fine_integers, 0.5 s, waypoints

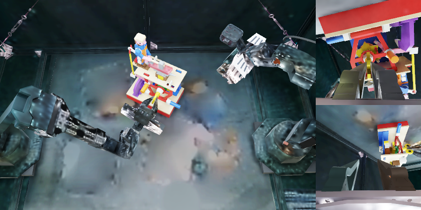R 193 -236 231, 40 48 -78, -78 62 -2, 37. L 144 -21 103, 88 -47 0, 46 86 21, 6. Camera -313 -21 961, 45 -1 -89, -1 -100 1
19288,-23588,23140,-10944,22502,3586,3700,14388,-2130,10340,5426,14826,-2167,556

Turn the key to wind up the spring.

19286,-23540,23159,-10847,22621,3568,3698,14422,-1984,10032,12517,10334,6213,0
